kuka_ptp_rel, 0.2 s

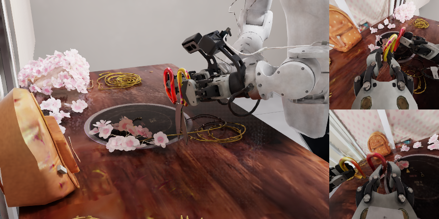R joints -95 -67 45 -100 -46 29 -36, 390 -92 139, 100 8 2, 8 -92 -39, 12. L joints 82 -55 -52 -109 65 -11 -10, 389 25 160, 59 -76 -29, -79 -62 0, 13. Camera 747 725 438, -36 -85 -38, -92 39 0

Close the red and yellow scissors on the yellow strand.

R: PTP_REL {A1 1.10, A2 0.69, A3 -1.95, A4 -1.42, A5 -3.89, A6 5.35, A7 3.19}
R: GRIP(0.0)
L: PTP_REL {A1 -1.78, A2 -0.48, A3 1.32, A4 -3.29, A5 2.14, A6 2.44, A7 -7.80}
L: GRIP(0.0)
